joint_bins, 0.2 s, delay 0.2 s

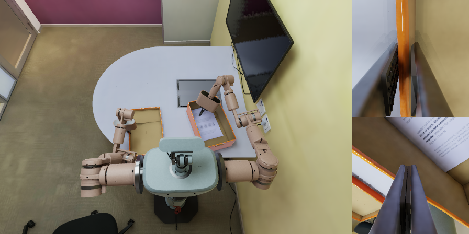R joints -32 84 69 -54 42 115 55, 492 -188 193, -20 27 -94, -57 -82 -11, 0. L joints -109 -98 103 -93 4 112 -19, 437 364 29, 1 0 -100, 9 -100 0, 9. Camera -176 35 1413, 47 -3 -88, -3 -100 1

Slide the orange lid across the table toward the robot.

127 130 129 128 128 127 134 0 130 129 138 125 124 129 117 0
